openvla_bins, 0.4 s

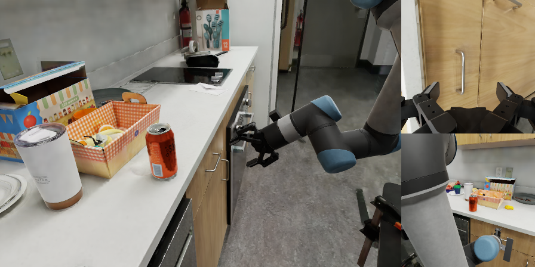R 126 64 825, -74 45 50, 62 75 23, 85. Camera 381, -5 -88 -47

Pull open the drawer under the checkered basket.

129 130 127 128 128 130 255
